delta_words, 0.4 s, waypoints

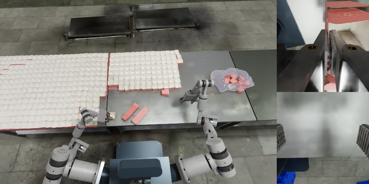R 399 1129 435, 1 100 -4, 100 -1 3, 81. L -246 1183 316, 37 92 10, 12 -15 98, 2. Camera 1256, -1 90 43, 100 1 0

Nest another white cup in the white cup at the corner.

R right 0 tipaway 0 L down 6 near 1 tipaway 0 open 28
